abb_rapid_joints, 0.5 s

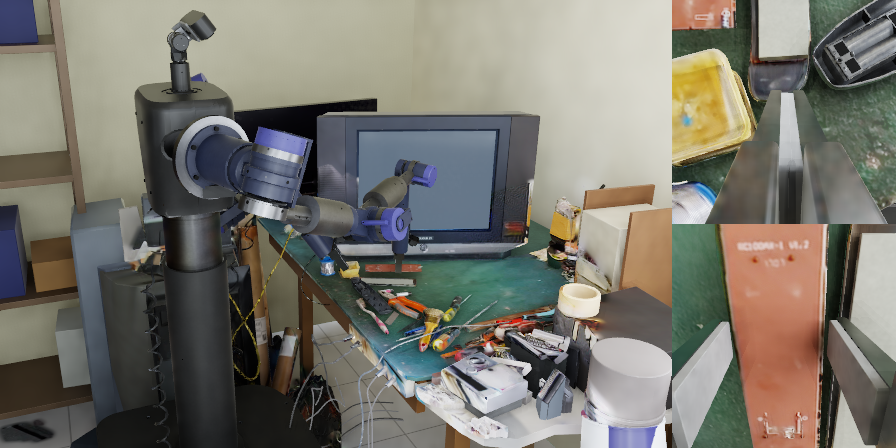R joints 159 -105 -107 -29 17 89 62, 554 70 43, 7 15 -99, -42 -89 -17, 44. L joints 65 86 -27 -110 5 99 -50, 389 91 56, 53 -18 -83, -46 -88 -11, 0. Camera -344 -1654 876, 35 87 -34, 93 -38 0
T_ROB_R: MoveAbsJ [159.3,-104.6,-106.7,-29.2,16.9,88.7,62.2], vmax, fine, tool0;
T_ROB_R: g_MoveTo 43.5;
T_ROB_L: MoveAbsJ [64.5,86.1,-26.7,-109.7,4.8,99.4,-50.1], vmax, fine, tool0;
T_ROB_L: g_MoveTo 0.0;

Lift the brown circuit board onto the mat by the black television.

T_ROB_R: MoveAbsJ [160.3,-105.5,-105.9,-23.9,17.9,82.3,61.2], vmax, fine, tool0;
T_ROB_R: g_MoveTo 40.9;
T_ROB_L: MoveAbsJ [64.8,87.3,-27.5,-111.0,5.4,101.6,-49.2], vmax, fine, tool0;
T_ROB_L: g_MoveTo 40.0;
